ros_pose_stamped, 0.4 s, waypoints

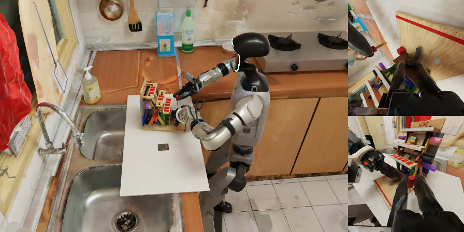R 307 -88 91, 66 73 -17, 74 -67 -1, 13. L 313 -1 49, 49 -60 -63, -3 71 -70, 15. Camera 143 1033 919, 12 -76 -64, -99 -16 0
right_pose: {position: {x: 0.3068, y: -0.0881, z: 0.0915}, orientation: {x: -0.702, y: -0.307, z: -0.587, w: 0.261}}
right_gripper: {position: 0.0127}
left_pose: {position: {x: 0.3131, y: -0.0013, z: 0.0492}, orientation: {x: -0.110, y: 0.897, z: -0.362, w: 0.227}}
left_gripper: {position: 0.0150}

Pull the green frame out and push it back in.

right_gripper: {position: 0.0000}
left_pose: {position: {x: 0.3004, y: -0.0020, z: 0.0492}, orientation: {x: -0.109, y: 0.897, z: -0.363, w: 0.227}}
left_gripper: {position: 0.0000}
